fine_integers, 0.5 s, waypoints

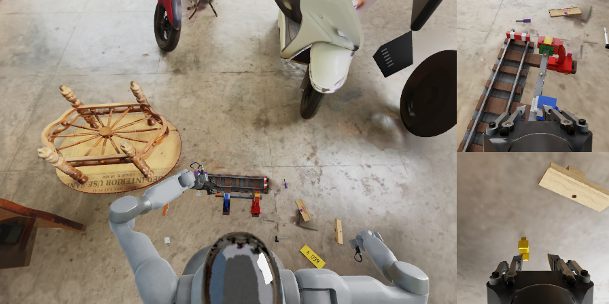R 235 -754 104, 14 -44 -89, 96 28 1, 41. L 505 79 191, 10 -56 -82, -98 -17 0, 25. Camera 46 17 1541, 47 1 -88, 0 -100 -1
23504,-75412,10445,16452,21779,-3838,4095,50484,7930,19053,20508,-17206,6405,2526

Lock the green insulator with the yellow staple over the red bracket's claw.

22119,-78470,9060,16073,21596,-4216,3968,50470,7919,19057,20519,-17202,6395,2548
